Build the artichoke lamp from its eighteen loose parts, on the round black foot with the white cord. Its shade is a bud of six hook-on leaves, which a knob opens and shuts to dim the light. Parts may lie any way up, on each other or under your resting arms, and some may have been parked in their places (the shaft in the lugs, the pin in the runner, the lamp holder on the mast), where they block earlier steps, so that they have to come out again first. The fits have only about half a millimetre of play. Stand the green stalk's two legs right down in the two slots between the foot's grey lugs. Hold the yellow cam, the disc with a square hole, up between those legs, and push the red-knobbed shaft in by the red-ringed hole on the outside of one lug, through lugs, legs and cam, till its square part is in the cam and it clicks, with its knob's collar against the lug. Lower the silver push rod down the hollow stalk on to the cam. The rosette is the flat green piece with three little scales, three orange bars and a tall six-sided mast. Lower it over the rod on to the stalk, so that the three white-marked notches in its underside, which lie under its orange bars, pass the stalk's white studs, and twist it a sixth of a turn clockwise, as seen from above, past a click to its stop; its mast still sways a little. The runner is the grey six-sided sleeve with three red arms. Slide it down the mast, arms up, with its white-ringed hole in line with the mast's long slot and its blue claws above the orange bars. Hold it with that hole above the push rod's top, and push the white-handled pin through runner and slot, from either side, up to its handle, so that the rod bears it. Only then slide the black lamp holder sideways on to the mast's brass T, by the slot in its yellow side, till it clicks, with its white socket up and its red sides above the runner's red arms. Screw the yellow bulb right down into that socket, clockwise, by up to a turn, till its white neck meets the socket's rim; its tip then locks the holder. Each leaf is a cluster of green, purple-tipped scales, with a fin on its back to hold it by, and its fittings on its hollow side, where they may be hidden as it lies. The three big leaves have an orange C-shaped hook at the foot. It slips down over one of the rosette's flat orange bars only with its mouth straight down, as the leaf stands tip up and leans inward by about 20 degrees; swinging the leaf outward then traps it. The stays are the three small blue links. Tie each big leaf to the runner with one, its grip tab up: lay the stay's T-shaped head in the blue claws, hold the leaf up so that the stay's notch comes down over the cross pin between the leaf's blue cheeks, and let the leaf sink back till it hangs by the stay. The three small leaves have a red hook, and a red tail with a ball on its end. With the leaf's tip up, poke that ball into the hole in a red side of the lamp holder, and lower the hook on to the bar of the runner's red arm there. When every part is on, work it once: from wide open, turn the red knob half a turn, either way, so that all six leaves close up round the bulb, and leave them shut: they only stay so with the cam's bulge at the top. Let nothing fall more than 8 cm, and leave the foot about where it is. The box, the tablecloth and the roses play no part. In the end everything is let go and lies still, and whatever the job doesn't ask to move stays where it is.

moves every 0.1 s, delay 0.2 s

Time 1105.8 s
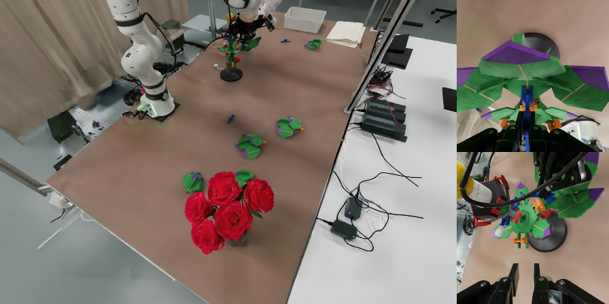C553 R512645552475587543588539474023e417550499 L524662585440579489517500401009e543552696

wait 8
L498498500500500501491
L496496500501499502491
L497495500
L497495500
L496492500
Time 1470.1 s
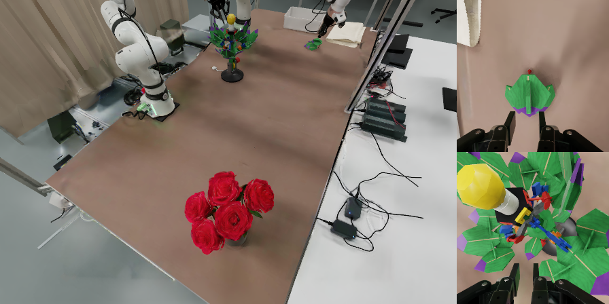C553 R498641602539586468408539494021e370591560 L671690660490592538472535410031e588576695

L500502500
L501502499
L501502499
L501502499
L501502499
L500502499
L500502499
L499509502
L498516505
L498522507
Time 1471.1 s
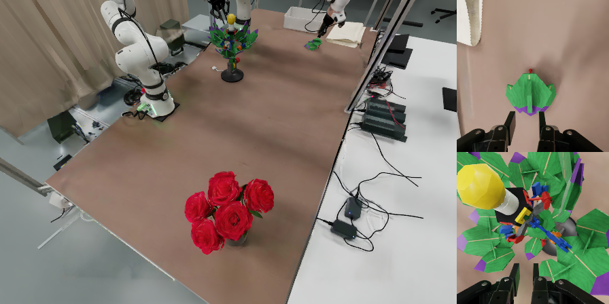C553 R498641602539586468408539494021e370591560 L671690660490592538472535410031e588575696

L498524508
L499520506
L500518505
L501515504
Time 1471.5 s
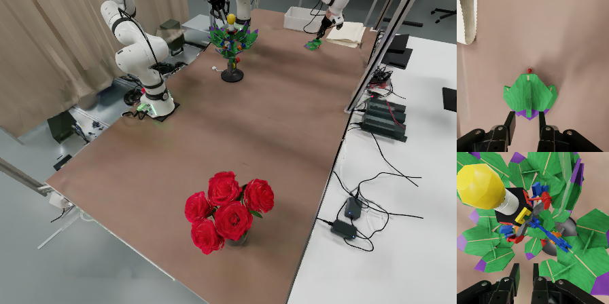C553 R498641602539586468408539494021e370591560 L669696663490592538472534410031e588576696

L502514504
L502511503
L503511503
L503512503
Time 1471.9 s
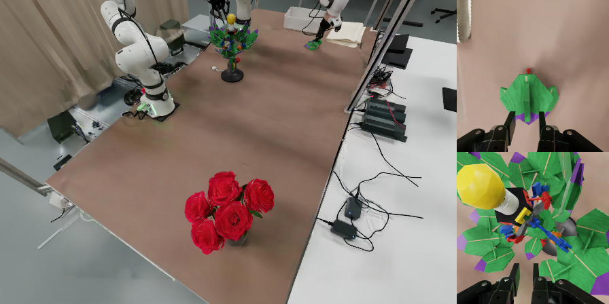C553 R498641602539586468408539494021e370591560 L669698664490592538472534410031e589576696

L503513503
L503513503
L503511502
L503508501
